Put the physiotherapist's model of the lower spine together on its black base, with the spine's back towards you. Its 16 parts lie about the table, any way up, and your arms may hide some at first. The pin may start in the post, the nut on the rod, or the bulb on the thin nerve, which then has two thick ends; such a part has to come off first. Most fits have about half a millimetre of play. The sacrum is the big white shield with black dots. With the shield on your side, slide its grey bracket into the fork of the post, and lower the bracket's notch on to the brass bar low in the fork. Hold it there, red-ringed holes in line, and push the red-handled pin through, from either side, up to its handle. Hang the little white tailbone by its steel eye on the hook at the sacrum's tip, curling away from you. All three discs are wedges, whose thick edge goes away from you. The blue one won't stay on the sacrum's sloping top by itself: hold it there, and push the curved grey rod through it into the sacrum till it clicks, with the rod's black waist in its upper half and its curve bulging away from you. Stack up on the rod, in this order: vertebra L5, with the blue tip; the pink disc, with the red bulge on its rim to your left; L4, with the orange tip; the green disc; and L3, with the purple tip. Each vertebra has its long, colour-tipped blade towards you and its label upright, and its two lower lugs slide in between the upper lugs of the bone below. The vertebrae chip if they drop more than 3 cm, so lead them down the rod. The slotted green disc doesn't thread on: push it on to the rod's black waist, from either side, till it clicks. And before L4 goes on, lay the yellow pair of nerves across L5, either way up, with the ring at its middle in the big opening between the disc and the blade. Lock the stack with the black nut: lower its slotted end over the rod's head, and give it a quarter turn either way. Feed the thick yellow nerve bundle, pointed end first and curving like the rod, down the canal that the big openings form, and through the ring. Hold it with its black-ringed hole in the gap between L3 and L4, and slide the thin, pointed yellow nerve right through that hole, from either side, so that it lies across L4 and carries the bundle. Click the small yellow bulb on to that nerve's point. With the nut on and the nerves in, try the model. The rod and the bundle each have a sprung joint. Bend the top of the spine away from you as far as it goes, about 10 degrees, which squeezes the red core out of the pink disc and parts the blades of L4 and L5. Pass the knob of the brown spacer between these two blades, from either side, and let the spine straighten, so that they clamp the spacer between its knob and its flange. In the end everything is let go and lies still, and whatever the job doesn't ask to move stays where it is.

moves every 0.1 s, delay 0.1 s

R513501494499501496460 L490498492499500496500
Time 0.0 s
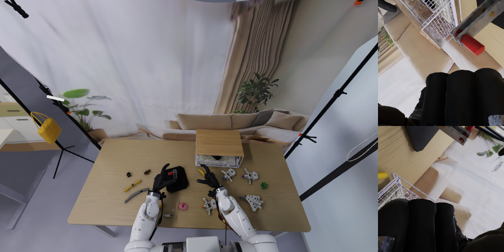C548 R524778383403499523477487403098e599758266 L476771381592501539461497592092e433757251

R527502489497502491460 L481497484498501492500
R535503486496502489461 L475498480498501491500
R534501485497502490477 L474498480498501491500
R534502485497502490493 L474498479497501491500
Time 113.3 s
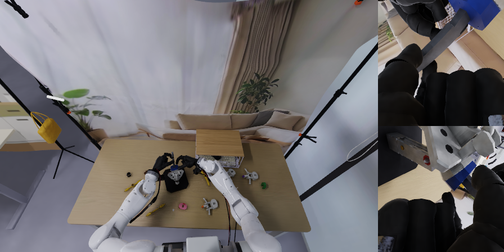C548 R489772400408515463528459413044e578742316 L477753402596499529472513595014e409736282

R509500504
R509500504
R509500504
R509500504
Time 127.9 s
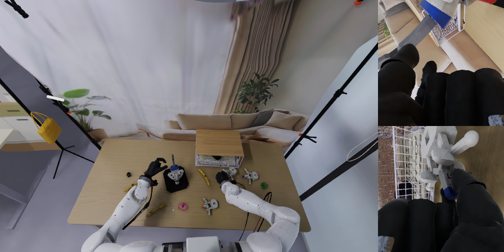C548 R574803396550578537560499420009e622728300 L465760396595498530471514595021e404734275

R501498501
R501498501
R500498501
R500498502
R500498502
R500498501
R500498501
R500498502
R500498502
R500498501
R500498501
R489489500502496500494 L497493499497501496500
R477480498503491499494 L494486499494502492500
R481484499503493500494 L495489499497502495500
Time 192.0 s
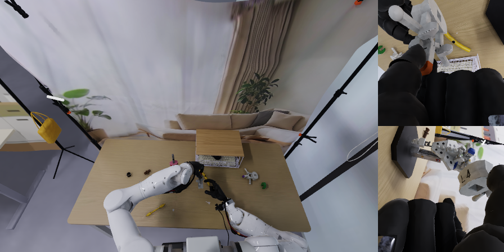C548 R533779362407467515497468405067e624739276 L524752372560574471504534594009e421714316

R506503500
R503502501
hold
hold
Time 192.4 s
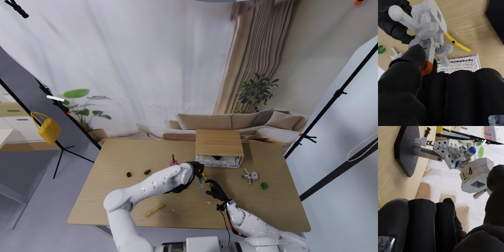C548 R535780362407467515496468405067e625738276 L524752372560574471504534594009e421712316

hold
L497494500504503503495
L494488501507505507495
L491482501510507510495
L489480502512509511495
L488479502512510511495
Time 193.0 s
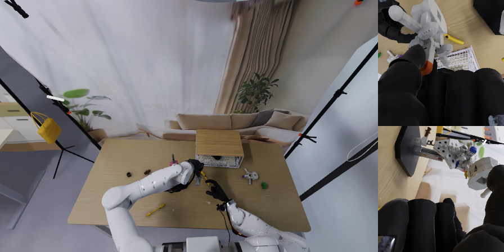C548 R535780362407467515496468405067e625738276 L521745373547585476510522597009e420706317

L488480502512509511495
L488481502512509512495
L489483501512509512495
L489484501512509511495
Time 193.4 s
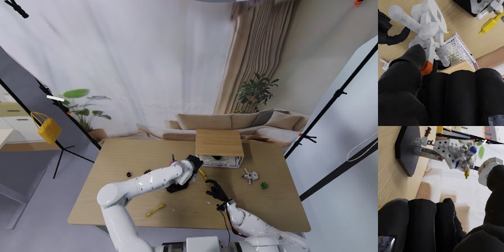C548 R535780362407467515496468405067e625739276 L516737374529595486520508598009e418697317

L488486501512510511495
L487488501512509512495
L488490501512509512495
L489491500512509512495
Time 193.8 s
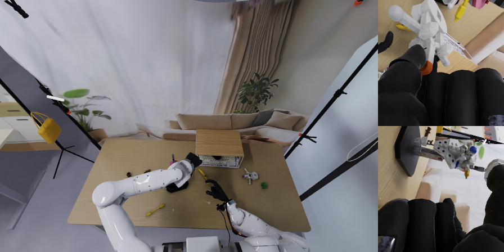C548 R535780362407467515496468405067e625739276 L512732375511599501533496594009e416691316

L488492501512509511495
L488493501512509511495e492495494
L488494501512509512495
L489496499511509512495
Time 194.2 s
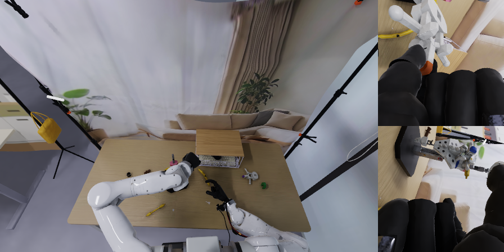C548 R535780362407467515496468405067e625739276 L507728376494598518547487587009e414687314

L488496500511509511495
L488497501511509511495
L488497501511509511495
L489498500512510511495
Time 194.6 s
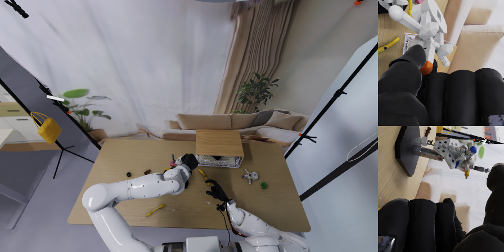C548 R535780362407467515496468405067e625739276 L502726377481591536560482578009e410685311

L488500500512509512495
L488502500511509512495
L489502500511509511495
L487503500511509511495
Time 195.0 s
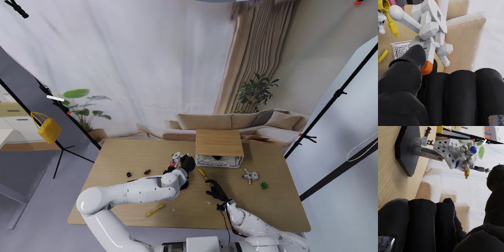C548 R535780362407467515496468405067e625739276 L497725378472579555573481565009e406684306

L488505499510509511495
L488506500510509511495
L488508500511509511495
L487510500511509512495
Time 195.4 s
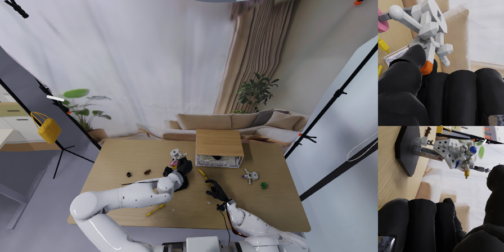C548 R535780362407467515496468405067e625739276 L493725379468562571585484551009e402684301

L487513500510508512495
L487513500510508511495
L488515500510509511495
L488516500509508510495
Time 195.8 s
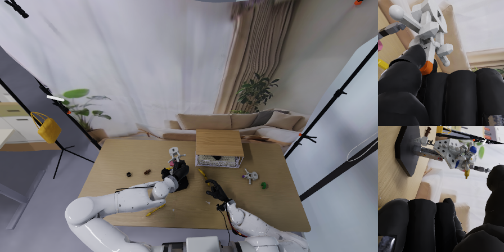C548 R535780362407467515496468405067e625739276 L489729380470543585593493537009e399686296

L488516501507505508495
L491512501504503505495
L495511500501502503495
L497510500
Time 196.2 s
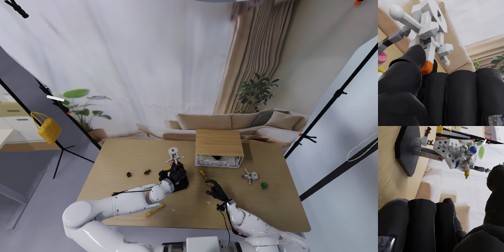C548 R535780362407467515496468405067e625739276 L486732380472533590595499530009e397687293

L498510500
L498510501500500500495
L499510501501501501495
L499508500
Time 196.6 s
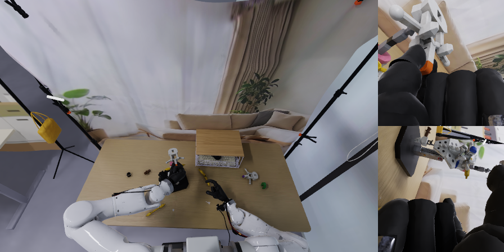C548 R535780362407467515496468405067e625739276 L485735381472532590595499530009e397688293

L499505499
L500502499
L500502499
L500502499
L500502499
L500502499
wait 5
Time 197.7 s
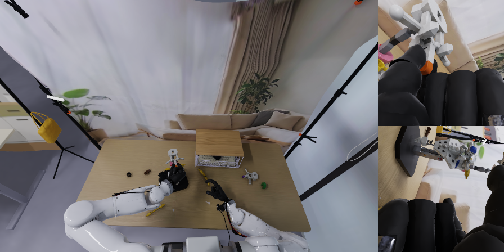C548 R535780362407467515496468405067e625739276 L485736381472532590596500530009e397688294

L500503500
L499506500
L499508501
L499507502
L499507502
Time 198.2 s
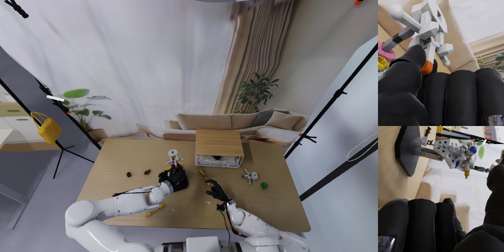C548 R535780362407467515496468405067e625739276 L485739381472533590596500529009e398689294

L499507502
L499508502
L499508502
L499511502497499499495
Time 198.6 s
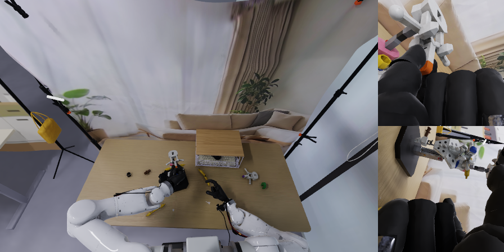C548 R535780362407467515496468405067e625739276 L485742381472533590596499529009e398690295

L499514502495499499495
L500512502495500499495
L500511502494500499495
L500510502494500498495
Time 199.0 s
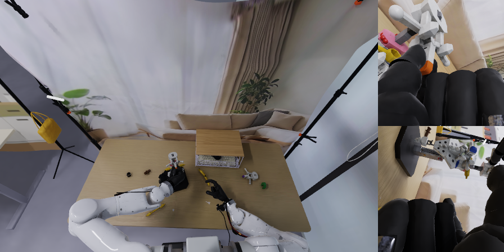C548 R535780362407467515496468405067e625739276 L485748381473541587595500530009e399691296

L500509501495500498495
L500510501495500499495
L500510501495500499495
L500510501495500499495
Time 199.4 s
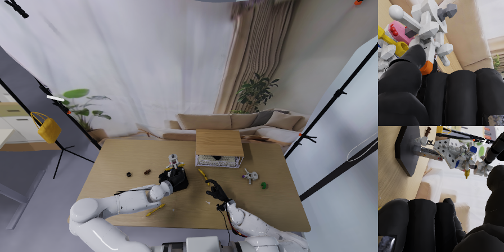C548 R535780362407467515496468405067e625739276 L485752381474549583595500530009e399691297

L500509500495500499495
L501506501497500499495
L501505501497500499495
L501506500497500499495
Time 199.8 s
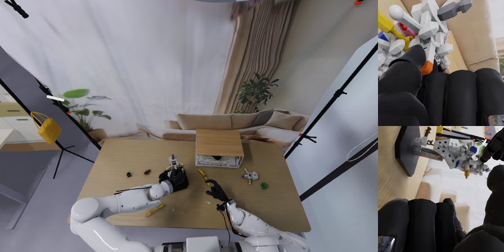C548 R535780362407467515496468405067e625739276 L485756381475554580595500530009e400691298

L500504500
L500504500498500499495
L500506500496500499495
L500503501
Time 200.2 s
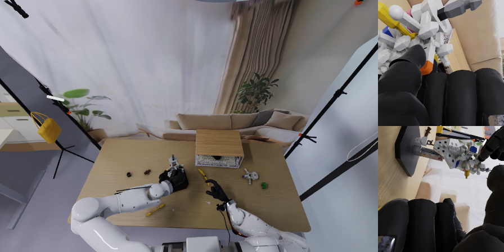C548 R535780362407467515496468405067e625739276 L485758381476558578595499530009e400692298

hold
hold
hold
L500500500500500501514
hold
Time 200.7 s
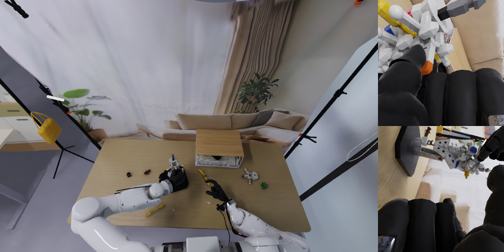C548 R535780362407467515496468405067e625739276 L485758381476558578595500530009e400692298

L500500500500500500496
L500500500501500500491
hold
hold
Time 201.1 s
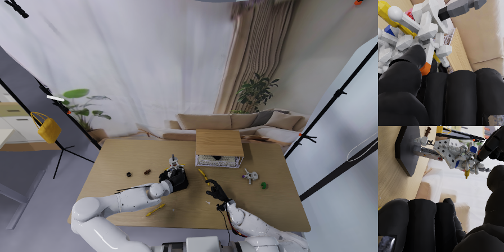C548 R535780362407467515496468405067e625739276 L485758381476558578595500530009e400691298

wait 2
L500496501500500500513
L499493501500500500513
L501490495500500499506
L503488489
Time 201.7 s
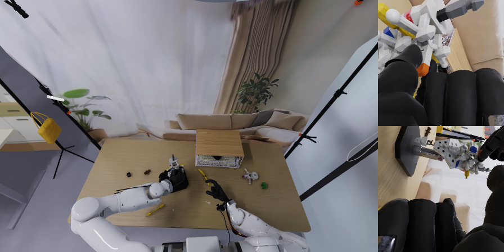C548 R535780362407467515496468405067e625739276 L485756381475558578595500530016e399691297

L505486484
L505484483
L506484483
L505485484
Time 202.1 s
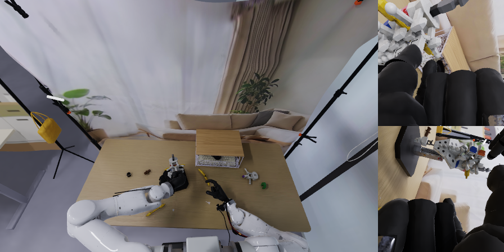C548 R535780362407467515496468405067e625739276 L487751374475558577595500530017e398690294

L503491490
L501496497
L500498500
L500498501
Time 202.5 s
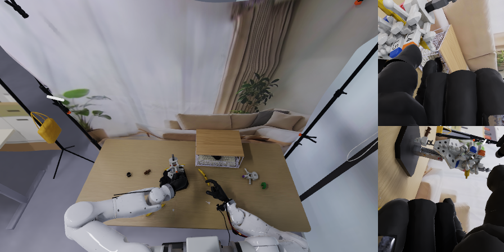C548 R535780362407467515496468405067e625739276 L488749372476558578595499530017e397689293

hold
hold
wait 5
R508501501500498495487 L497498500496500498500
R516502502500497490487 L495496500492499495500
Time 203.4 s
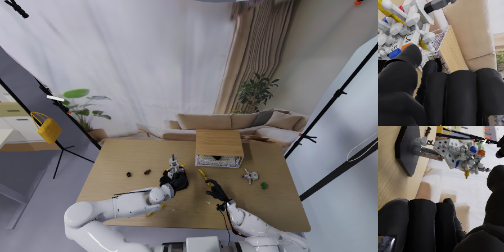C548 R535781361406469514497467406063e626736276 L488749371477561576595499530017e396689292

R526502505500497484495 L492492502490498492500
R529502505500496482500 L491492503487497491500
R531501506501496481500 L489491504487497491500
R531501506501496480500 L489490505487497491500
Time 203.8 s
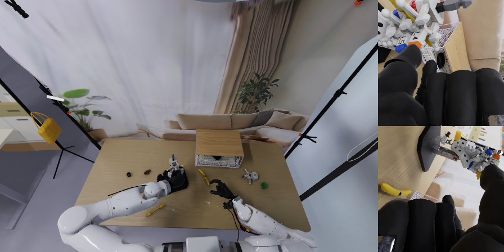C548 R547783364401493509493469405057e632728276 L485747370484577562594492533017e395688288

R530501506501495481500 L489491505486497490500
R530500506501495481500 L489490505487497490500
R531501506501496481500 L488491504487497491500
R531501506501496481500 L489491504487497491500
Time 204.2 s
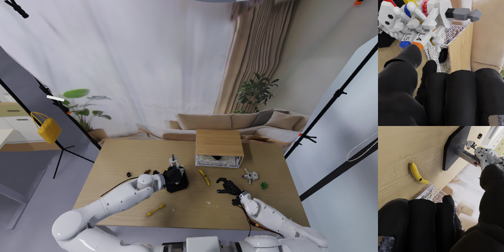C548 R559784366402521503492473404057e637718276 L482744370495590544591486539017e393687284

R530502505501496481500 L489491505487497490500
R530501506501496481500 L489492505486497490500
R530501506500496481500 L488493505486497491500
R530501506500496481500 L489492504486497491500
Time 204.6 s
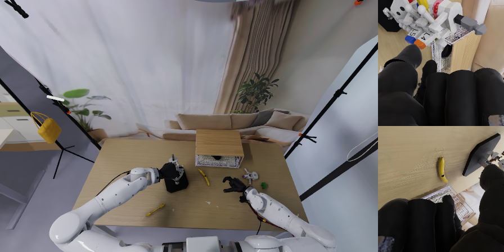C548 R571786368412547497490476403057e639711276 L478741371508597524587481545017e393687283

R530501506501496481500 L489493504487497491500
R530501506501496481500 L490493504487497491500
R530501506501496481500 L491495503489497493500
R530501507501496481500 L493496504492498495500
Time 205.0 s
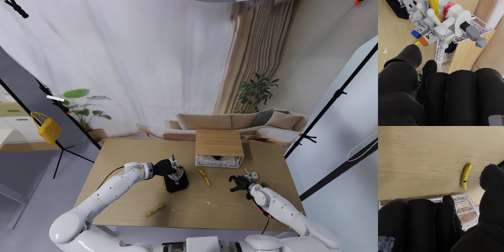C548 R584788370429570493491481402057e640707276 L475739371521598506582479552017e393686284

R531501507500496481500 L496498502496499497500
R532501507500496481500 L498500502
R532501507501496481500
R531502506501497481500
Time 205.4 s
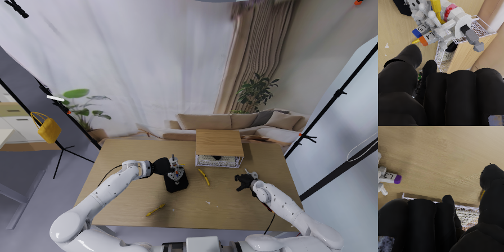C548 R596789373452587490493484401057e640705277 L474738371523597503582478554017e393686284

R531502506501497481500
R530503506500496481500
R529504505500496481500
R529504505500497482500
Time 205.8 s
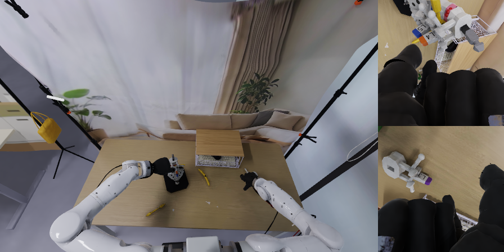C548 R609791376480597490495488401057e640706278 L474738371524597503582478554017e393686284

R529504504500497482500
R529505504500496481500
R528505504500496482500
R528505504500497482500
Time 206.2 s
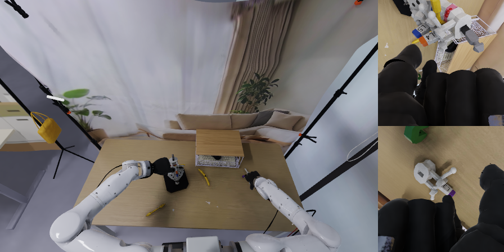C548 R621792378507599491498491400057e640708279 L474738372524597503582478554017e393686284

R529506504500497481500
R526506503499497483500
R517504501499498490500
R514503501500498492500
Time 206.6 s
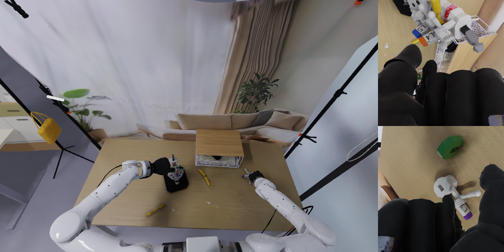C548 R631794380530595492500492400056e639710281 L474738372524597503581478554017e393686284

R515503502500498491500
R513504501500499491500
R511503501500499493500
R507503500499499495500
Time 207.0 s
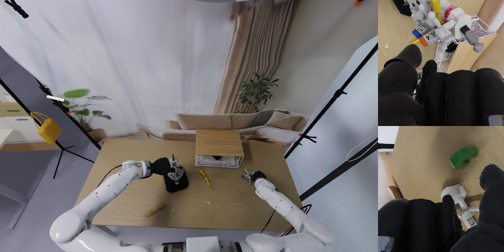C548 R636795381542591494502493400056e638711282 L474738372524597503581478554017e393686284

R507502500499499496500
R507501501500499496500
R508501501500499495500
R507502500500499495500
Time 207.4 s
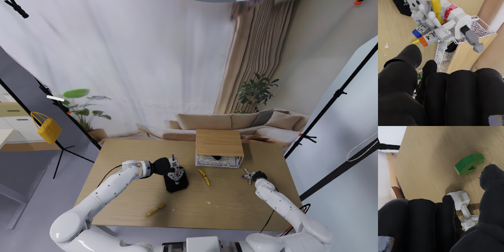C548 R639795382548588495503493400056e638712282 L474738371524597503581478554017e393686284

R506502500500500496500
R504502500
hold
hold
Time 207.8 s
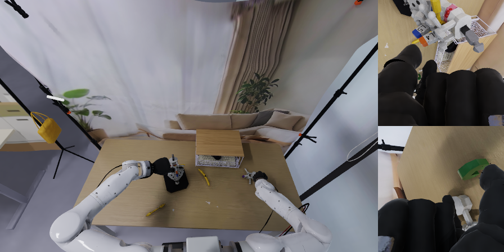C548 R641796382550586495503493400056e637713282 L474738371524597503581478554017e393686284

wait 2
R505509498
R510518497
R513524496
R513523496500500500500
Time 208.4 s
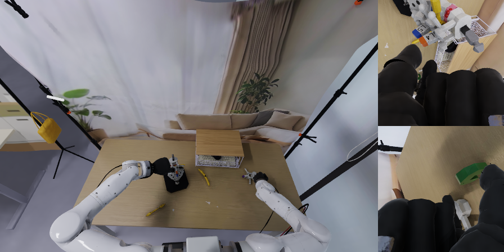C548 R644801382550586496503493400056e637715283 L474738371524597503581478554017e393686284

R511520497
R510517496
R503511498500500500491
R499506498500500500491
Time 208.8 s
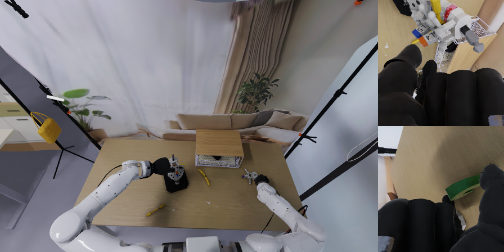C548 R647807381551586496503494400052e635718284 L474738371524597503581478554017e393686284

R495504499500499500488
R495504499500499500491
R495503500499500500487
R496502499499500500491
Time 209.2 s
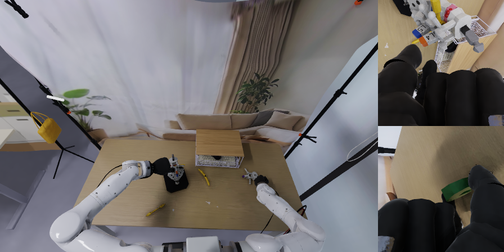C548 R646808381551586496503494400038e635719284 L474738372524597503581478554017e393686284

R497502499500500501493
R498502499500499501493
R498502499499499501493
R498502498
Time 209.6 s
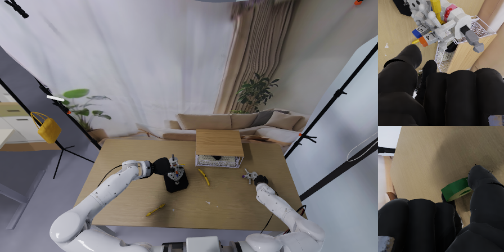C548 R646808381551586497504494400038e635719284 L474738372524597503581478554017e393686284

R499502498
R499490498
R499478498
R500470501
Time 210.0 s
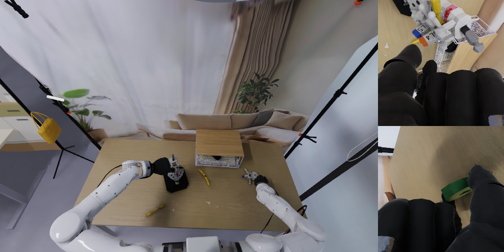C548 R646805380550586495504492400038e636717283 L474738372524597503581478554017e393686284

R500470503
R499482502
R500493502
R499499500
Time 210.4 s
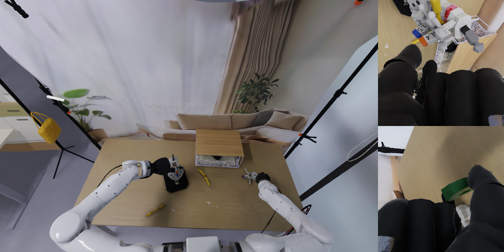C548 R646798381550586496504493400038e638712281 L474738372524597503581478554017e393686284

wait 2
R486494503500500504490
R472490506499499508490
R466486510500498510490
R467485510500499511490
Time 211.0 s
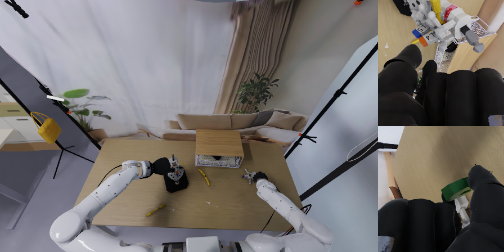C548 R636795382542591495505492400038e638712282 L474738372524597503581478554017e393686284

R467485510499499511490
R479490508500499506490
R477490508501499506490
R471490507499499509490
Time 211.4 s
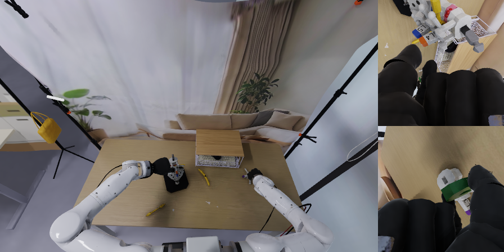C548 R626792384531595493507490401038e637712283 L474738372524597503581478554017e393686284

R464486510499498511490
R478490508500499506490
R478490508501499506490
R471489507500499509490
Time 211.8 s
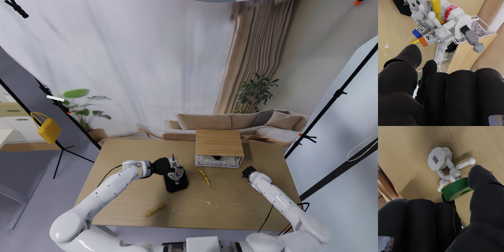C548 R616788386520598491509489401038e637713285 L474738372524597503581478554017e393686284

R464486510500499511490
R477490507500499507490
R478491507500499506490
R472489507499499509490
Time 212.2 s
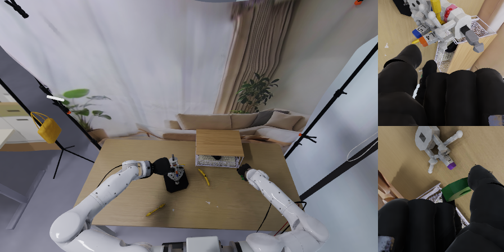C548 R605785388509599490511489401038e635715287 L474738372524597503581478554017e393686284

R464486510499499511490
R478490508500499506490
R478491507500499507490
R472489507499499509490
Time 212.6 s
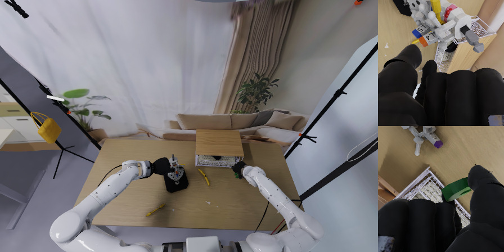C548 R593781390497599488514488402038e633718290 L474738372524597503581478554017e393686284

R466487510500499510490
R479491507500500507490
R480491507500500507490
R474489508499499509490
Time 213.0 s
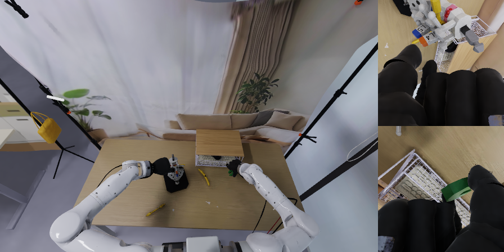C548 R583777392485598486516488402038e630720294 L474738372524597503581478554017e393686284

R466487509499499511490
R480491507500500506490
R479491507500500506490
R472490508499499509490
